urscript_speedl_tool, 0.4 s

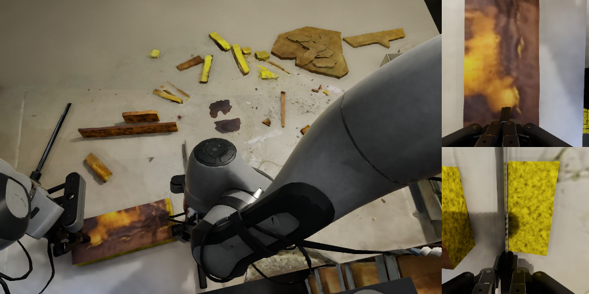R -58 752 99, -14 95 -26, 96 19 18, 17. L -328 715 99, 23 95 -19, 24 -25 -94, 0. Camera 772, 0 90 43, 100 0 0

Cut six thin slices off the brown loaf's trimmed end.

speedl(in_tool([-0.007, 0.164, -0.025, -0.06, -0.01, 0.02]), a=5) # right
rq_move(254) # right
speedl(in_tool([0.000, 0.001, 0.000, 0.00, 0.00, 0.00]), a=5) # left
rq_move(254) # left
